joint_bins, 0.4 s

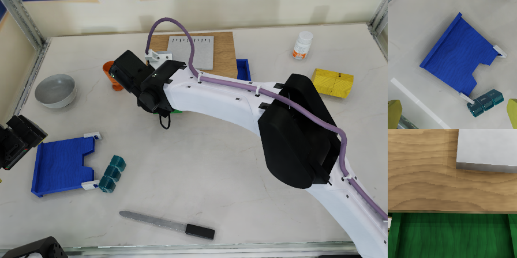R joints 54 142 124 -41 35 44, 428 110 77, 70 0 -71, 0 -100 1, 79. L joints 19 51 54 -68 -1 -31, 188 367 180, 39 15 -91, 72 -66 20, 92. Camera -41 14 619, 54 4 -84, -1 -100 -5

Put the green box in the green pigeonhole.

127 126 126 129 127 127 255 128 128 128 128 128 128 254
